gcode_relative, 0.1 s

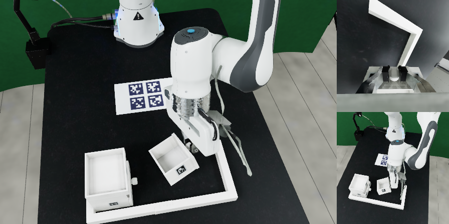R 529 68 117, 41 -2 -91, 88 26 39, 18. Camera 853 -56 776, -54 11 -83, 19 98 0

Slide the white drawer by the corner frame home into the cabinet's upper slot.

G91 G1 X2.2 Y0.3 Z-2.2 A-0.2 B1.7 C-0.4 S0.0
